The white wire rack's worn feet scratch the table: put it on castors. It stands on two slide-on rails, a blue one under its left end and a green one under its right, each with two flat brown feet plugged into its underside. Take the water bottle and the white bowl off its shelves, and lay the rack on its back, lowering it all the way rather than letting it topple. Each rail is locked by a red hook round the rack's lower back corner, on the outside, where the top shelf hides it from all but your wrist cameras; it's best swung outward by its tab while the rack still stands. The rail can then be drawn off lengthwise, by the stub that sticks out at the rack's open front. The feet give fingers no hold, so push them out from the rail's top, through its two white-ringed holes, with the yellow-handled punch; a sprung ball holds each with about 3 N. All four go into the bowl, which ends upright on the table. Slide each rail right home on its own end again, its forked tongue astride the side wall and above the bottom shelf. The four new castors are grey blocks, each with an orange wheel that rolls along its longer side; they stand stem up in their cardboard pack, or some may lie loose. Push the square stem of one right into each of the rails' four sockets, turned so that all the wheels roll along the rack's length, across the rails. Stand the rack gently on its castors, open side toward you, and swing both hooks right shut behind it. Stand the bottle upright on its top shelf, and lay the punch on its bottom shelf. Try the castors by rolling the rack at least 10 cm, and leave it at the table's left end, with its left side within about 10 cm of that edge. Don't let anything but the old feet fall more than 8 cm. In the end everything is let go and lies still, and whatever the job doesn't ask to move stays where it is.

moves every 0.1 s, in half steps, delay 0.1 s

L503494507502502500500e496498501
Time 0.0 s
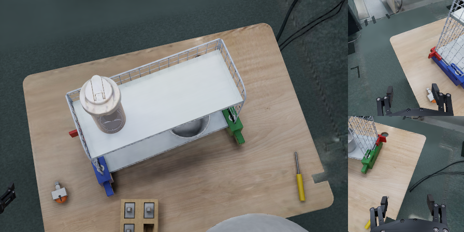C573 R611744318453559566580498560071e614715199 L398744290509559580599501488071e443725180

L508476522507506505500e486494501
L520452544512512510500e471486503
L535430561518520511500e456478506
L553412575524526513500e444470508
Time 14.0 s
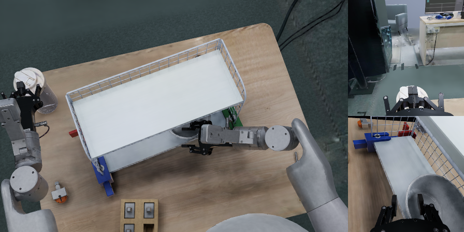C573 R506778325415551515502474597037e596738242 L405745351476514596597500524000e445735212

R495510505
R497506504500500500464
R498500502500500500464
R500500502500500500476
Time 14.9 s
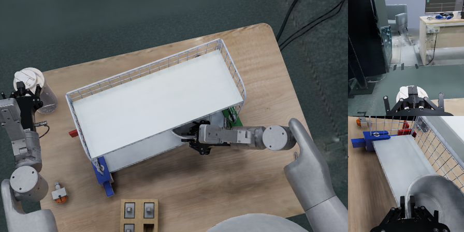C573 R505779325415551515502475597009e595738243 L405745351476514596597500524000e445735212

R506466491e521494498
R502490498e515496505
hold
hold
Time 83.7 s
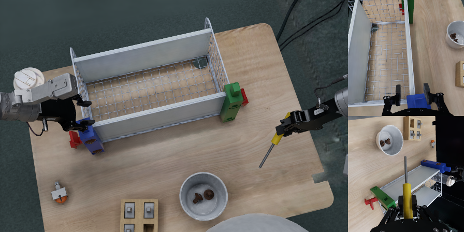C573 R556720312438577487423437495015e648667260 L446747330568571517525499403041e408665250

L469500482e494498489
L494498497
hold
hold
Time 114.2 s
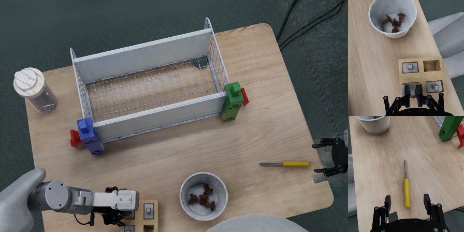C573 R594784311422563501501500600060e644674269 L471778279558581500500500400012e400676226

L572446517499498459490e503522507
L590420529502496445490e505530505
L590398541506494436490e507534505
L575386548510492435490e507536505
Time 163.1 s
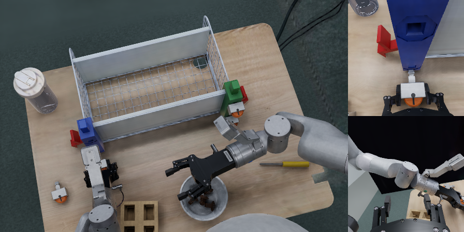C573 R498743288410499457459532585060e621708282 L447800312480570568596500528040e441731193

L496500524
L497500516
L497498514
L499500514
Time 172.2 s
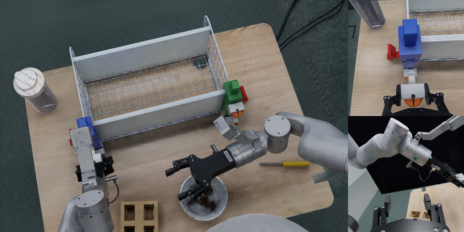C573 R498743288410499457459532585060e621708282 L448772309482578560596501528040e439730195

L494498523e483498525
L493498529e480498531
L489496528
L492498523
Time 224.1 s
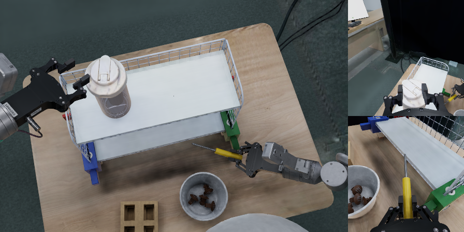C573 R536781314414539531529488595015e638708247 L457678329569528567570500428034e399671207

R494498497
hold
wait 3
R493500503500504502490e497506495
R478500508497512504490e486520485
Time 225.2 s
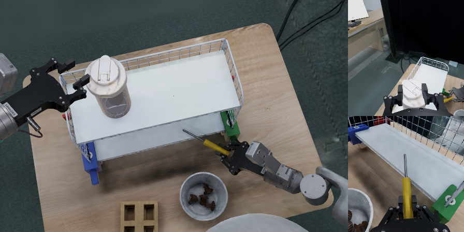C573 R527781318422537550551491586015e631717238 L457678329569528567570500428034e399671207

R459488523490552508490e425556433
R472486519491552506490e421548435
R487484516489550504490e422538439
R496484509489542502490e429526446
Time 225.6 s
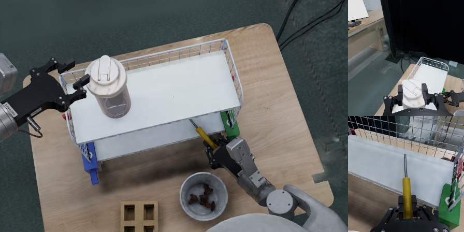C573 R521780324445538574579497561015e617727226 L457678329569528567570500428034e399671207

R503486507492532501490e442518459
R502492502494520501490e464510475
R500496500498508502490e486504489
hold
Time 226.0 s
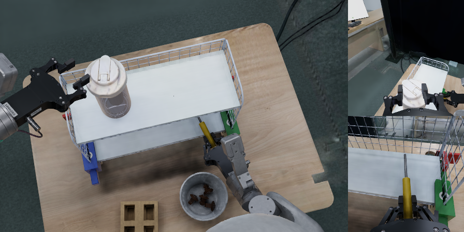C573 R522777325460542581590500544015e607730219 L457678329569528567570500428034e399671207

hold
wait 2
R496504511
R494508521
R493508529
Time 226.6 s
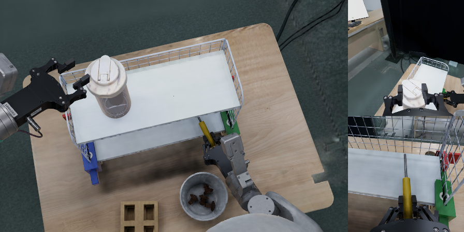C573 R522778326460542581590500544015e606731219 L457678329569528567570500428034e399671207

R493508529
R493506529
R493510527
R493514527
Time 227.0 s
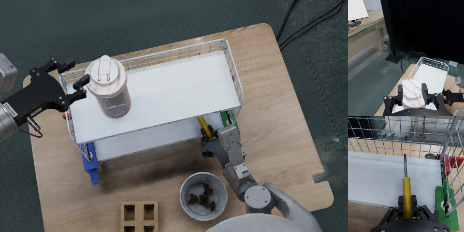C573 R520779332460542582590500544015e603733223 L457678329569528567570500428034e399671207

R493516527
R493516527
R494510519
R496504509500500500515
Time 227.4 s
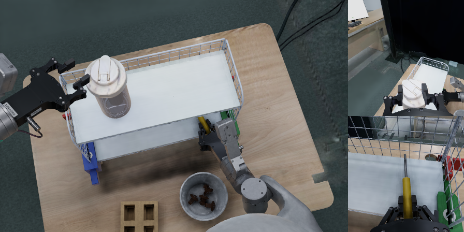C573 R519783336460542581590500544015e601735227 L457678329569528567570500428034e399671207

R497500504500500500515
R498502500500500500512
hold
hold
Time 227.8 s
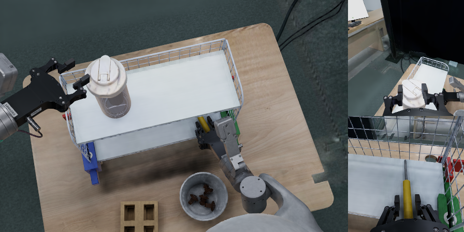C573 R519783337460542582590500544028e600735227 L457678329569528567570500428034e399671207

hold
hold
R508478469498500500513
R515454438500500500513
R518442422500500500508
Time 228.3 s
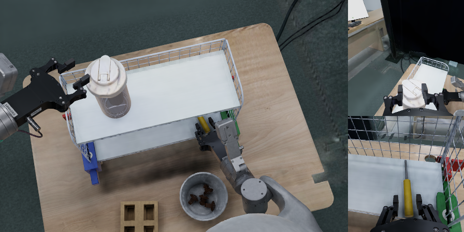C573 R520779334461542582590500543036e602734225 L457678329569528567570500428034e399671207

R519444420
R511466451
R504494480
R503502496
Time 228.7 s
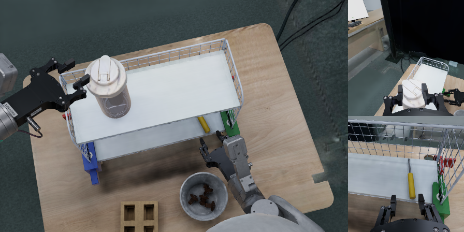C573 R522770323461542582590500543040e608729216 L457678329569528567570500428034e399671207

hold
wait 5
R534488516504512501500e502494490
R600464541513534504500e502484468
R619458540515540507500e503480462
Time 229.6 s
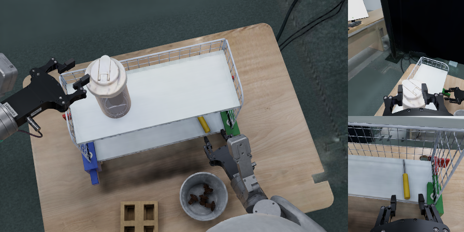C573 R528768325466539586593499537040e608728214 L457678329569528567570500428034e399671207

R567484514508522503500e500488476
R514500501
hold
hold
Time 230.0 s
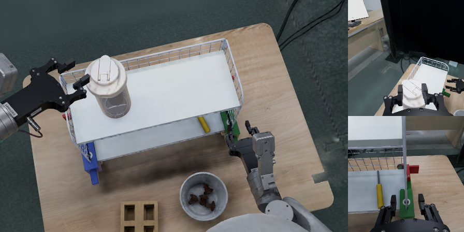C573 R540764329478534591597500524040e609726210 L457678329569528567570500428034e399671207

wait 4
R496504511
R494508521
R493508527
R495508530
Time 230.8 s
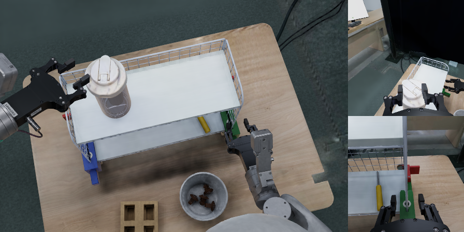C573 R539766331478534591597500524040e607727212 L457678329569528567570500428034e399671207

R493508529498500500500
R493510529
R493508529
R493508529
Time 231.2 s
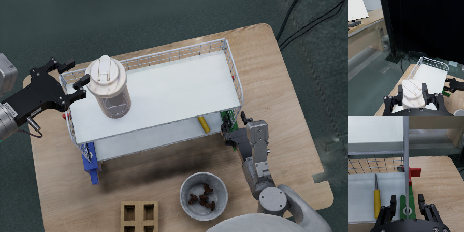C573 R538768336478535591597500524040e605730216 L457678329569528567570500428034e399671207

R497504518
R499500508500498502460
R500502502500498502460
R502500500500500500473
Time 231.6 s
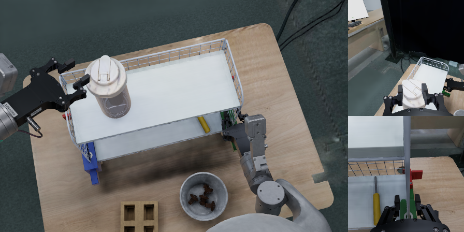C573 R537769339477535591597501524018e603732218 L457678329569528567570500428034e399671207

R502500500500500500493
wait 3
R496500499
R490500498
R481500494
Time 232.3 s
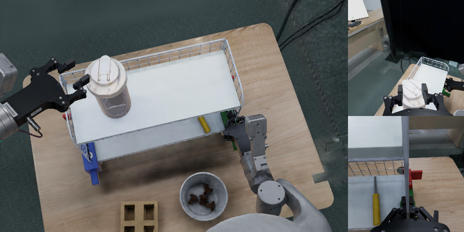C573 R537769339477535591597501524005e603732218 L457678329569528567570500428034e399671207

R471500491
R475500493
R473500493
R469500490
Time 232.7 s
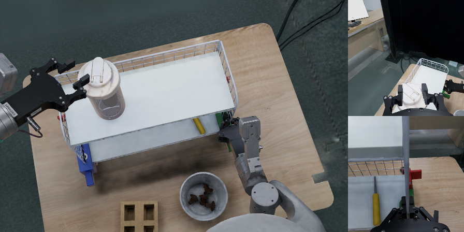C573 R533769338477534591597500524004e601733219 L457678329569528567570500428034e399671207

R465500490
R473500493
R471500491
R469500490
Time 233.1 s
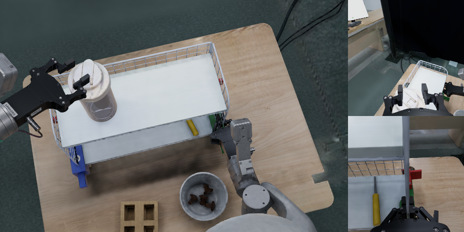C573 R529769337477534591597500524004e598734219 L457678329569528567570500428034e399671207

R465500490
R465500490
R463500489
R463500489
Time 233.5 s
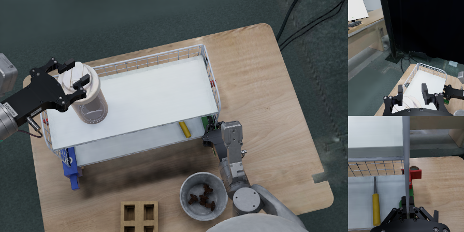C573 R523769336478534591597500524004e595735219 L457678329569528567570500428034e399671207

R463500489e493506517
R465500490e496506520
R465498490
R465498490
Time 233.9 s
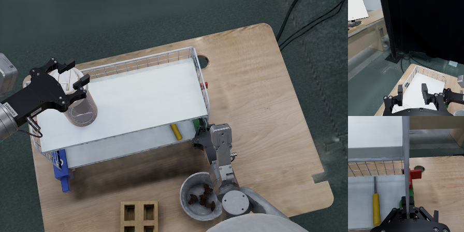C573 R517769334478535591597500524005e592736221 L457678329569528567570500428034e399671207

R463500489
R471500491e495506517
R471498491e498506522
R469498490
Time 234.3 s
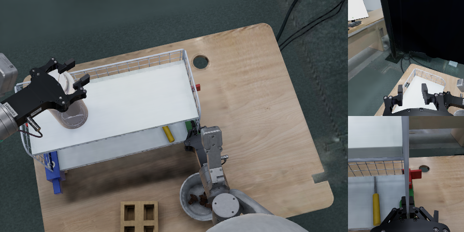C573 R512769333478535591597501523005e590737223 L457678329569528567570500428034e399671207

R473500491
R479498494
R483498495e501504518
R487498496e503502517
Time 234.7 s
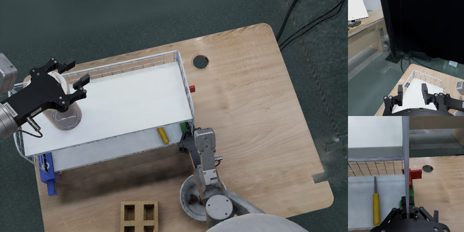C573 R509769332478535591597500524005e589737225 L457678329569528567570500428034e399671207

R492498497
R496500497500500500533
R496500497500500500533
R498498500500500500526
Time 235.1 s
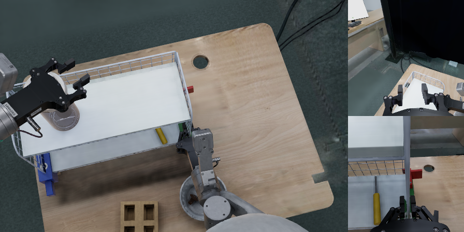C573 R507769331477535591597501524020e589738226 L457678329569528567570500428034e399671207

R498498500500500500507
hold
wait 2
R507482475
R513464450
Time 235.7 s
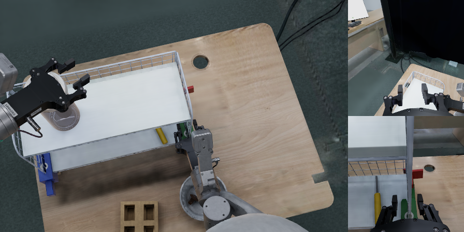C573 R507768330477535591597501524036e590737226 L457678329569528567570500428034e399671207

R514460444500498500535
R513458454500498500535
R509476475500500498524e524496504 Le500500500
R507474475498500500506e521496506
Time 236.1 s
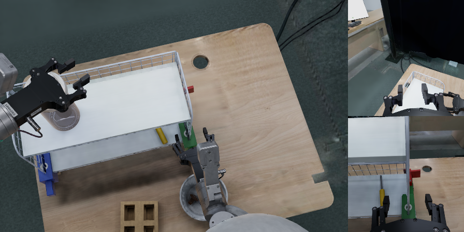C573 R510759322477534591597501524068e594735221 L457678329569528567570500428034e399671207

R503478484e518498511 Le500500500
R501490492e515500519 Le500500500
Re515502529 Le500500500
Re515502531 Le500500500
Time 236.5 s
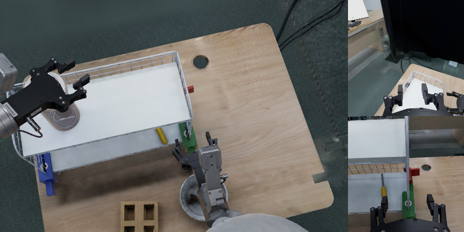C573 R510757319477536591597501524071e598735223 L457678329569528567570500428034e399671207

R504478487
R504478487
R501492492
hold
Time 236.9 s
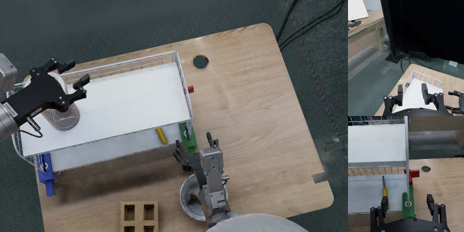C573 R510754317477535591597501524071e600735226 L457678329569528567570500428034e399671207

hold
hold
hold
hold
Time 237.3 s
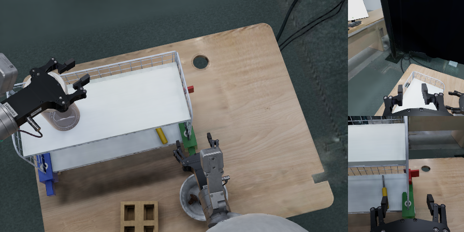C573 R511754317477535591597501524071e600735226 L457678329569528567570500428034e399671207

hold
hold
hold
hold
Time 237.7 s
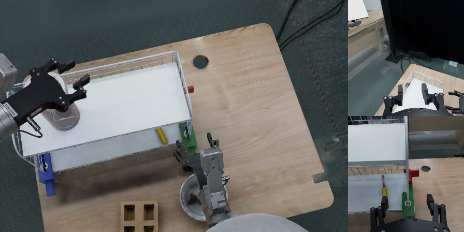C573 R511754317477535591597501524071e600735226 L457678329569528567570500428034e399671207

hold
hold
hold
hold
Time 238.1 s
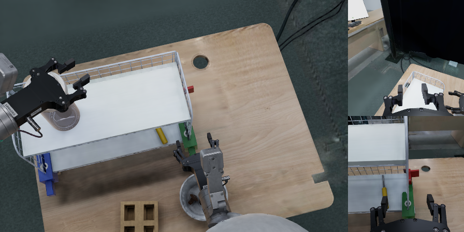C573 R511754317477535591597501524071e600735226 L457678329569528567570500428034e399671207

done
